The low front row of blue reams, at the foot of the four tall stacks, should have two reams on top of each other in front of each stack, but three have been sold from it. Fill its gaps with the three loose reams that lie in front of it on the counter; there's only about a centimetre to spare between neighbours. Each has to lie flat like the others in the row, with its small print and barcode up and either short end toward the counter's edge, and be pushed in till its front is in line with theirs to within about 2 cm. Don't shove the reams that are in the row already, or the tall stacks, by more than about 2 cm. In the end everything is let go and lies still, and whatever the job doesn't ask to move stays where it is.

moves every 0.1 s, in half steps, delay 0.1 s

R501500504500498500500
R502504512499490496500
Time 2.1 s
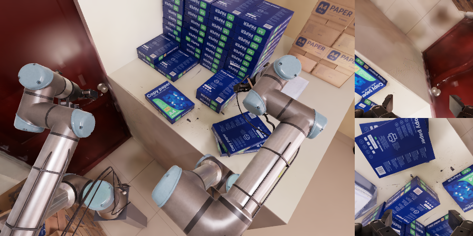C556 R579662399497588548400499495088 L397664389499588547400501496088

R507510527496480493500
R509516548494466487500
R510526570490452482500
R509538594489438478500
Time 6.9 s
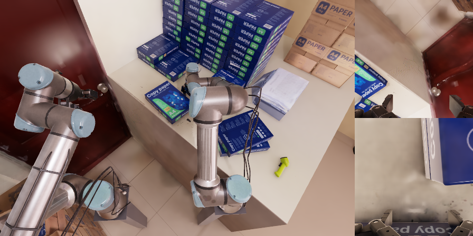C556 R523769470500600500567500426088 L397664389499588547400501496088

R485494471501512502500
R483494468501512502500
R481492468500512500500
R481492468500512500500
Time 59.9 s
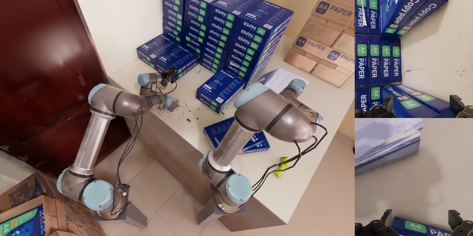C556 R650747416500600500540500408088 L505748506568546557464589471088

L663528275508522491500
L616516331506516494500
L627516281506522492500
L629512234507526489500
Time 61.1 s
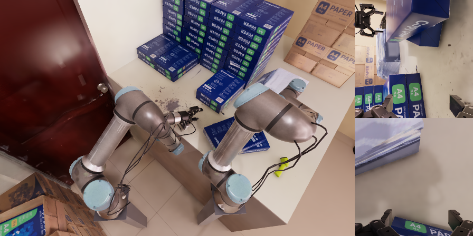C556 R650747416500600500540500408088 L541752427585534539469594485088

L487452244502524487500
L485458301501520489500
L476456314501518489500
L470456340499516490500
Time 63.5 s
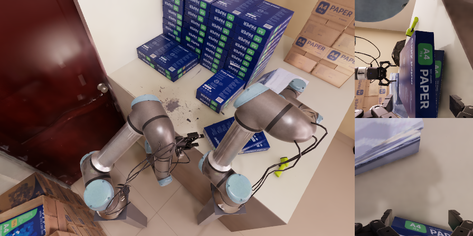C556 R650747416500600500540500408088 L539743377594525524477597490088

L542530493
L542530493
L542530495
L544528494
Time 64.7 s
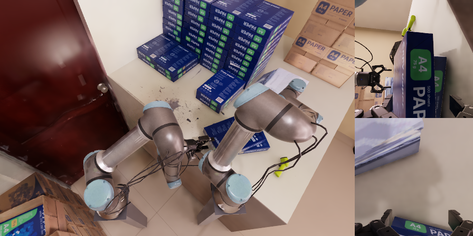C556 R650747416500600500540500408088 L555751376594526524476597490088

L548508512
L548508512
L541506510
L535506510
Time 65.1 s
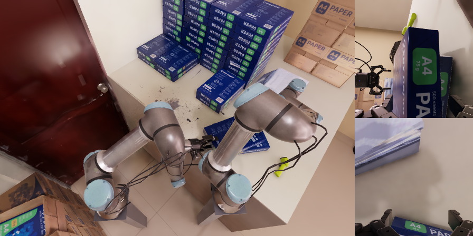C556 R650747416500600500540500408088 L561751378594526524476597490088

L525506507501500502460
L516506505501500502460
L509506503501500502460
L505504503
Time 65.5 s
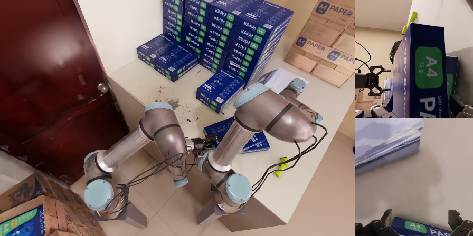C556 R650747416500600500540500408088 L564751379593526524476596490073

L503502501500500500460
L502496499500500500460
L502484499500500500460
L500472500498500501460
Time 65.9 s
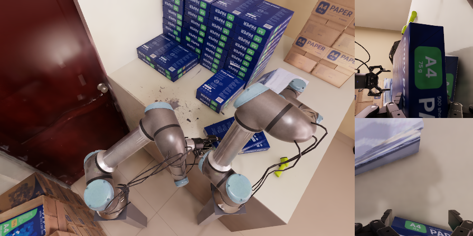C556 R650747416500600500540500408088 L564752379593526525476596490062

L500462500
L500452500499500503490
L500446500
L500446500499500503460
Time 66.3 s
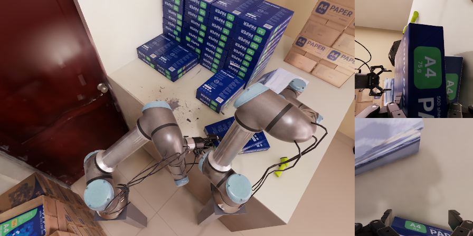C556 R650747416500600500540500408088 L565748379593528524474596489060

L500444500499500503460
L499444498499500503460
L499444498499500503460
L497446499497500505460
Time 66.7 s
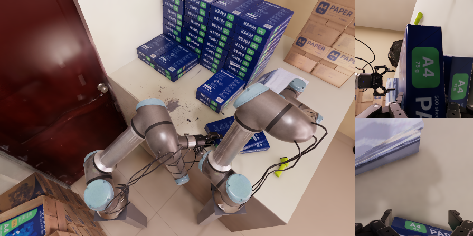C556 R650747416500600500540500408088 L565742379593529524473596489056

L497446499497500505460
L497446499496500508460
L497446499497500509460
L498444501495500510490
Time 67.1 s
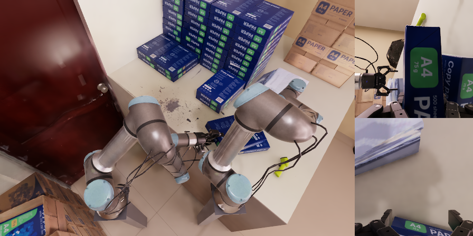C556 R650747416500600500540500408088 L565737379592532524470595488054

L498446501495500512490
L498446501494500513490
L497446499494500513490
L497446499494500513490
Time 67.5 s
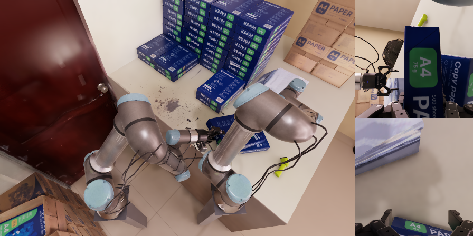C556 R650747416500600500540500408088 L565731379590537523465593486052

L497444499494500513490
L498444501494500514490
L500444500492500515490
L501444502493500517490
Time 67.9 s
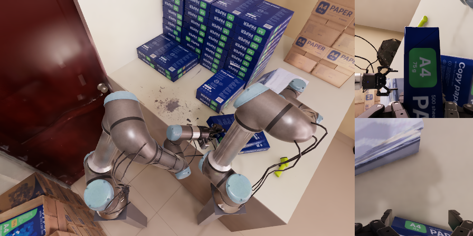C556 R650747416500600500540500408088 L565725379587544522459590483051

L501444502493500517490
L501444502493500517490
L503444501491500518490
L503444503491500518490
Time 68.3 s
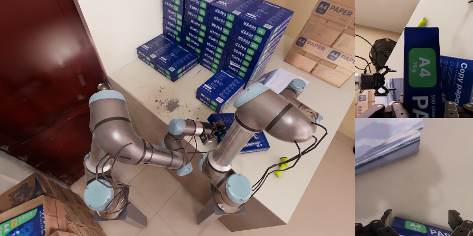C556 R650747416500600500540500408088 L565720379584551521453586480051

L505444503491500518490
L508446504492500520490
L510444505492500520490
L513444506492500520490
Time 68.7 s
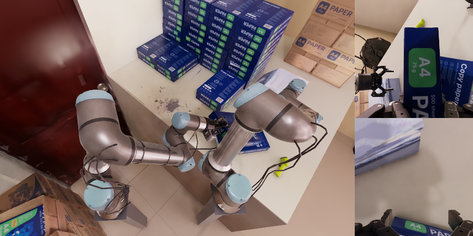C556 R650747416500600500540500408088 L566714379579559519446581477050

L515444508492500520490
L518446509492500520490
L520446510491500518490
L520446510491500518490
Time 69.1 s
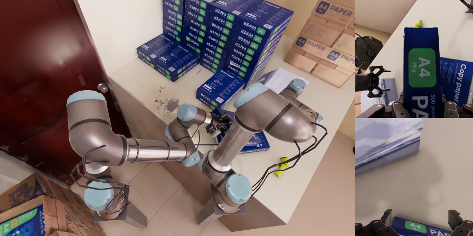C556 R650747416500600500540500408088 L568709380573566516438574474050

L523446512491500518490
L523446512491500518490
L523446512492500520490
L525446511492500520490
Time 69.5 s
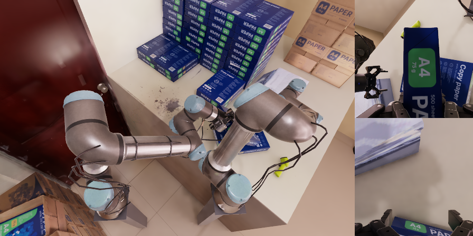C556 R650747416500600500540500408088 L571704381566574513431567471050

L525446513491500518490
L525446511493500517490
L525450511493500517490
L523450512492500515490
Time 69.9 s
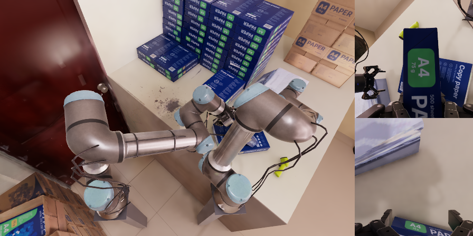C556 R650747416500600500540500408088 L573699382560579511426560469050

L523448512492500515490
L523446512494500514490
L523444512494500513490
L518450509495500510490
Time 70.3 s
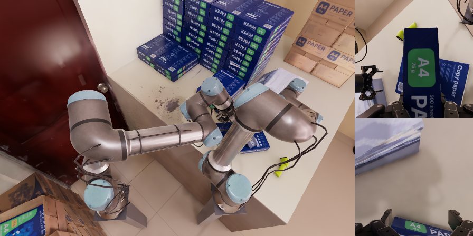C556 R650747416500600500540500408088 L576695383554584508422553467051

L515458508496500508490
L510468505
L508476504
L506482504
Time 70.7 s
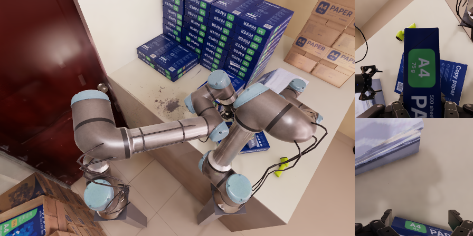C556 R650747416500600500540500408088 L577691384549587506419548466051

L503484503
L503488503
L503490501
L501494502
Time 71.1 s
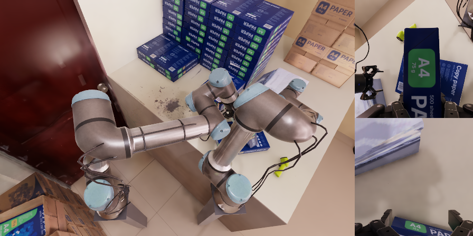C556 R650747416500600500540500408088 L578689384550587506419549466051

hold
hold
hold
hold
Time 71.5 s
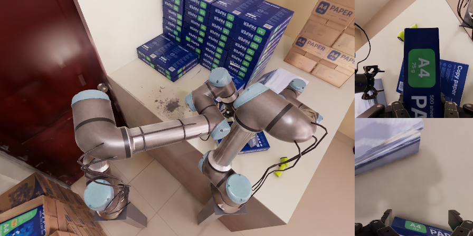C556 R650747416500600500540500408088 L578689385550586506420549466051

hold
hold
L497504499
hold
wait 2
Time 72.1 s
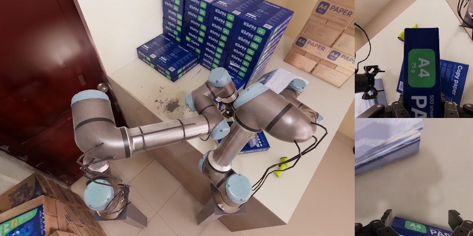C556 R650747416500600500540500408088 L578689384550586506420549466051

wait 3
L492498507500498500490
L484494516
L476492522500496500490
L467490529
L464492531500494500490
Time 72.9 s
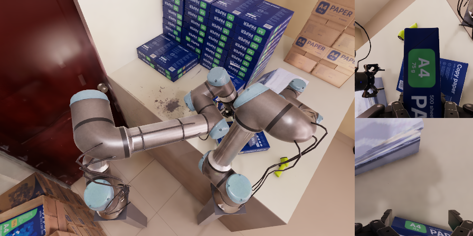C556 R650747416500600500540500408088 L576688386550586507420549466051

L464492532
L462492533
L462492533500496500490
L462490533500496500490
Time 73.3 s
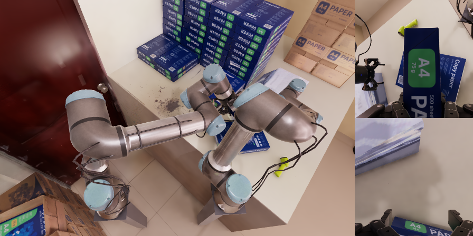C556 R650747416500600500540500408088 L572687390550586508421550464051

L462490533500494500490
L462490533
L462490533
L462492531500494500490
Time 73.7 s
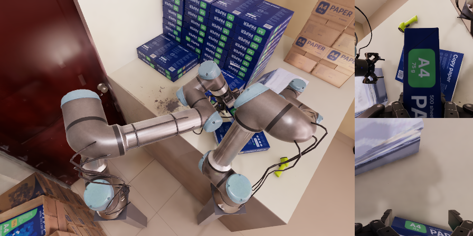C556 R650747416500600500540500408088 L567686394550586509422550463051

L462492531
L464492531
L464490532498496501490
L464490532498496501490
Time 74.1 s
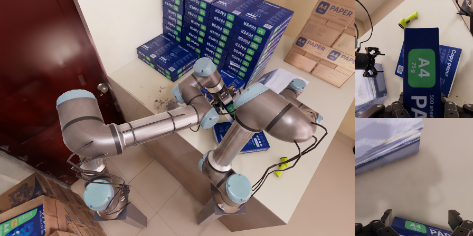C556 R650747416500600500540500408088 L563685398550586510422550461051

L462490533498494501490
L462488533
L464486532
L464486532499494498490
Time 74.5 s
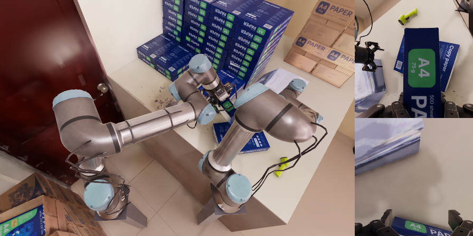C556 R650747416500600500540500408088 L558684402550586511423549459051

L464488532
L464488532
L462488533500496500490
L462490533500496500490
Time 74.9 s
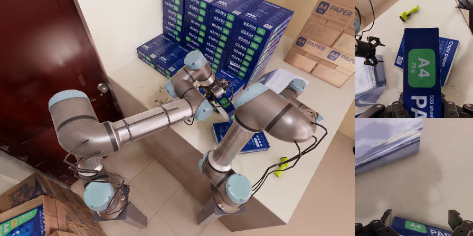C556 R650747416500600500540500408088 L555682405550586512424550458051

L462490533500494500490
L462490533
L464488532
L464488532500494500490
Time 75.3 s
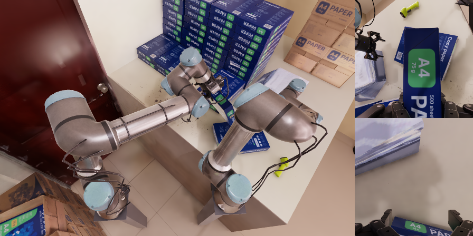C556 R650747416500600500540500408088 L550681409550586513425550457051

L464488532
L464488532
L464488532500496500490
L464488532500496500490
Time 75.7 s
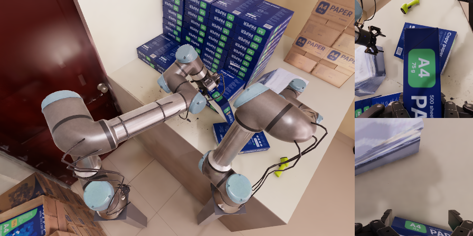C556 R650747416500600500540500408088 L546680413549586514426550455051

L462488533500494500490
L463488535
L463490535
L463492535499494498490
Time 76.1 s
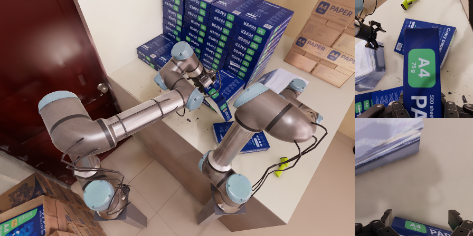C556 R650747416500600500540500408088 L541679417549586515427550454051

L464492532
L464494532
L464496532500496500490
L464496532500496500490
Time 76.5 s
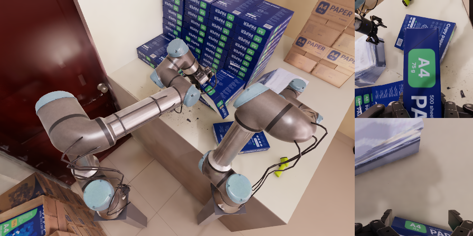C556 R650747416500600500540500408088 L537679421549586516428550452051

L462498533500494500490
L463500535
L463504535
L465504534500494500490
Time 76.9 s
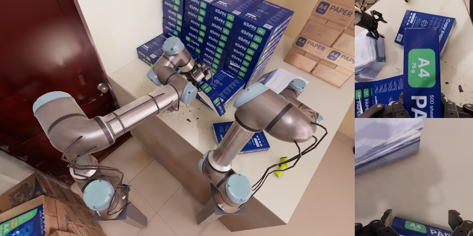C556 R650747416500600500540500408088 L532679426548586517429550451051

L465508534
L465512534
L467514534498496501490
L467516534497496499490
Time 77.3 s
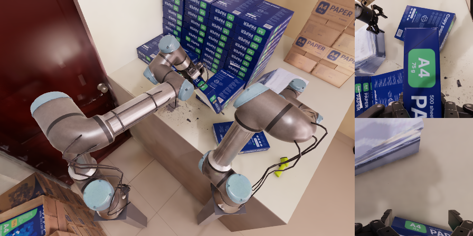C556 R650747416500600500540500408088 L528679429548586518430550450051

L466518532497494499490
L466518532
L466520532
L466524532500496500490
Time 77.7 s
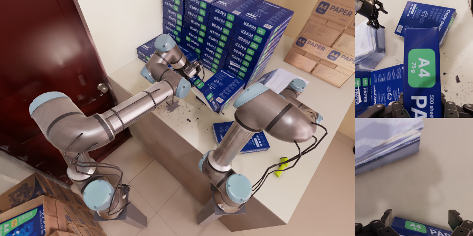C556 R650747416500600500540500408088 L523681433548586519431550448051

L466524532
L466524532500496500490
L466524532
L466524532498494501490
